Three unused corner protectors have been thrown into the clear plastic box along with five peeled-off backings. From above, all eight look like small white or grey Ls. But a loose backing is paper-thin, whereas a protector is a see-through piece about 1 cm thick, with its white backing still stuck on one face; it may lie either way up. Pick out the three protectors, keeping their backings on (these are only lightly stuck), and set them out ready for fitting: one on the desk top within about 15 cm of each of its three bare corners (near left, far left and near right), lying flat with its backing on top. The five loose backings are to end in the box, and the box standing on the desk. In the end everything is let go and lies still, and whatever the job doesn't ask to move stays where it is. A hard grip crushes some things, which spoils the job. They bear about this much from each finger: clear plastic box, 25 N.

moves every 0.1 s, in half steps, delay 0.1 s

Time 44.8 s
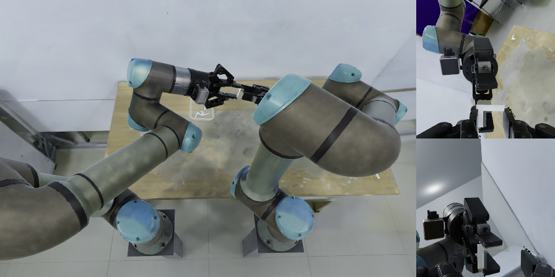C561 R520655378403478509497550586074 L520656378587546519467581453032

R500500500500500500507
hold
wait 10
L475496546510490506490
L407482639528464522490
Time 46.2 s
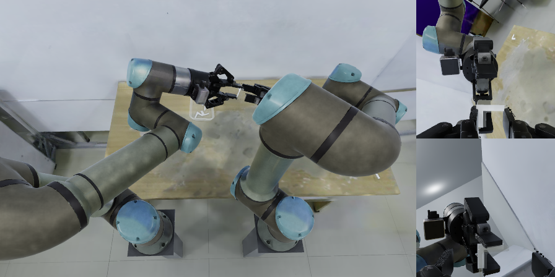C561 R520655378403478509496550586087 L520656379586546519467582453032

L335466712541444538490
L329464688534446538490
L402482594518472520490
L471496523504492506490
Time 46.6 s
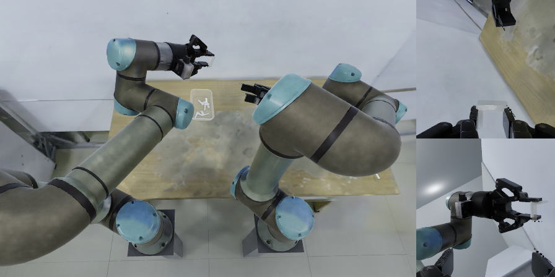C561 R520655378403478509496550586087 L497651407568554550463584460032

hold
hold
hold
hold
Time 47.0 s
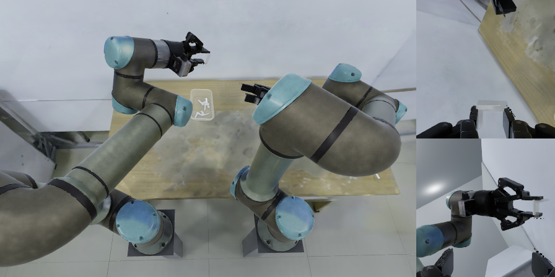C561 R520655378403478509496550586087 L494651410565555553463584460032

L490514515499498504490
L459548554496490516490
L411600604490478530490
L357652641483470547490
L306696650475466557490
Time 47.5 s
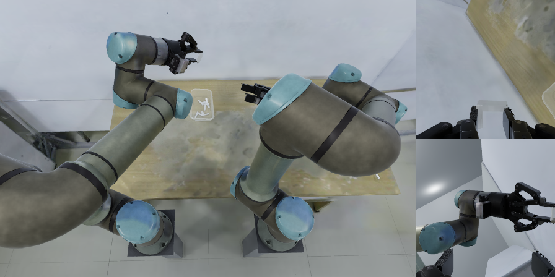C561 R520655378403478509496550586087 L483662423552564556456577453032

L361636595482478540490
L334652580477480542490
L292680567467480549490
L318658556470482542490
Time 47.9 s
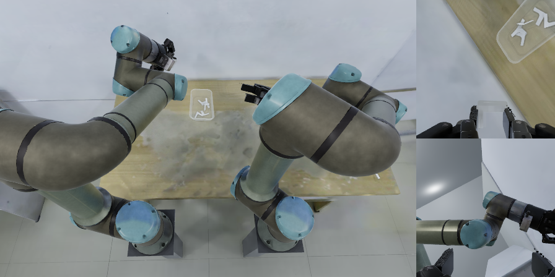C561 R520655378403478509496550586087 L452692442522583551445554436032

L321650523469486539490
L305660503465488540490
L330640500469490533490
L360614483471494525490
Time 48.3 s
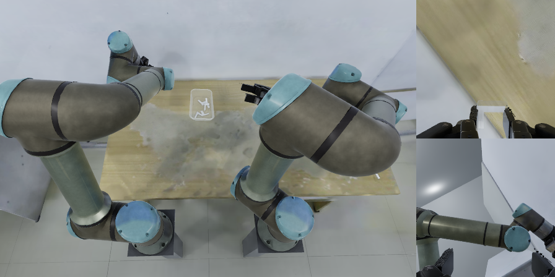C561 R520655378403478509496550586087 L416722447493594533441522422032

L380598476472496521490
L379596475472496521490
L450542486488498508490
L487512495
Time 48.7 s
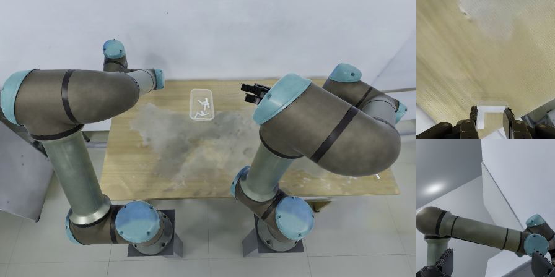C561 R520655378403478509496550586087 L395739444480596517442502419032

hold
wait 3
L501506498
L500508500
L500510500
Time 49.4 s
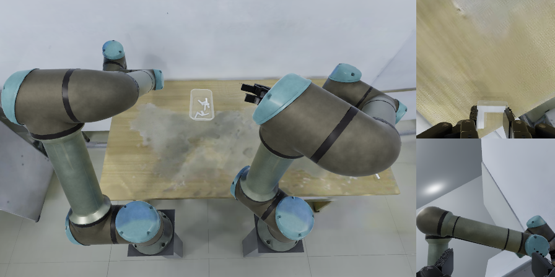C561 R520655378403478509496550586087 L394740443480596517442502419032

L500508500
L500508500
L500506500
L500506500
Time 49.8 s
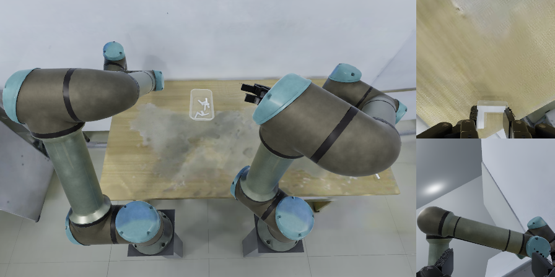C561 R520655378403478509496550586087 L394741444480596517442502419032

L500506500
L500506500
L500506500
L501506498
